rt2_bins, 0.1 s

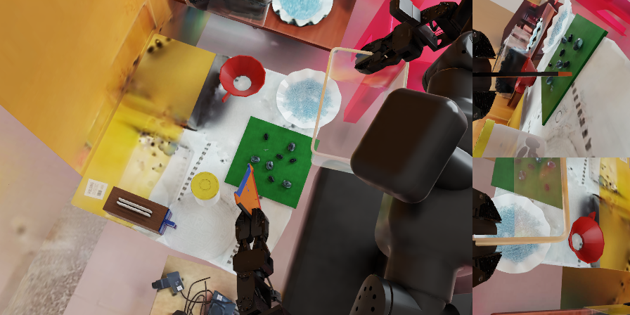R 142 -393 198, 62 22 -75, 15 -98 -16, 6. L 289 68 138, 30 -89 -35, 81 43 -40, 4. Camera 252 300 1317, 10 -29 -95, -95 -32 0

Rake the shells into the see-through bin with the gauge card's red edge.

0 117 131 127 129 128 127 255 131 120 129 130 125 122 255
